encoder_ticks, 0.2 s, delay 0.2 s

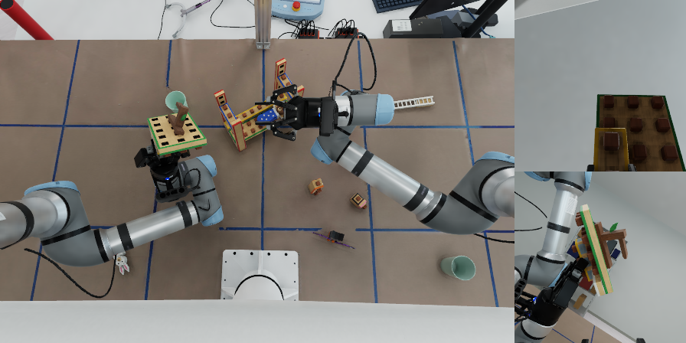R joints 45 -48 78 25 121 3, 463 1 412, -2 100 2, 85 0 53, 46. L joints -26 -130 -72 -275 -72 87, 369 226 452, 11 -26 96, 32 -90 -28, 32. Camera 143 -10 1103, 24 2 -97, 1 -100 -2
2557,1503,2937,2336,3428,2077,46,1751,568,1232,-1082,1224,3042,32

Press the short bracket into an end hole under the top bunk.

2558,1293,3038,2217,3353,2181,46,1751,568,1232,-1082,1224,3042,0
